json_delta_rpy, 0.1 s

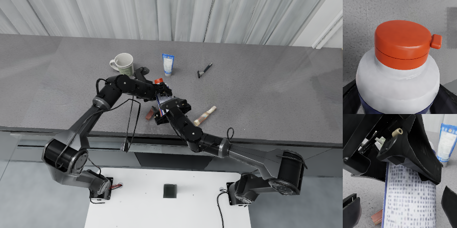R 282 33 164, 80 48 -36, 51 -86 -2, 88. L 329 45 164, 34 -62 -71, -9 -77 63, 63. Camera -109 8 795, 48 0 -88, 3 -100 2

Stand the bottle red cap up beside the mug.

{"right": {"position": {"x": -11.6, "y": -7.6, "z": 5.2}, "rotation": {"roll": -0.1, "pitch": 0.1, "yaw": -0.1}, "grip": 0.89}, "left": {"position": {"x": 0.7, "y": 0.4, "z": 0.2}, "rotation": {"roll": 0.2, "pitch": -0.3, "yaw": -0.3}, "grip": 0.22}}
